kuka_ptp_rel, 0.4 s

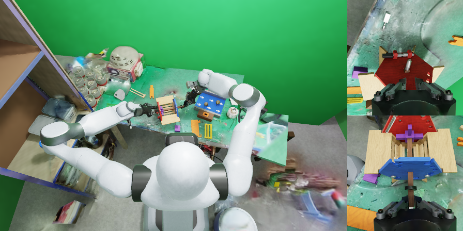R joints 43 72 -109 62 64 0 -59, 569 -69 97, -8 40 -91, 98 21 0, 12. L joints -34 -29 89 -106 120 -19 -12, 527 116 130, 45 -53 -72, 88 41 25, 19. Camera -128 30 1247, 48 -2 -88, -2 -100 1

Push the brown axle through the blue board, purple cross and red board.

R: PTP_REL {A1 -0.90, A2 0.12, A3 3.17, A4 0.87, A5 -1.71, A6 -2.85, A7 0.41}
R: GRIP(8.6)
L: GRIP(19.6)
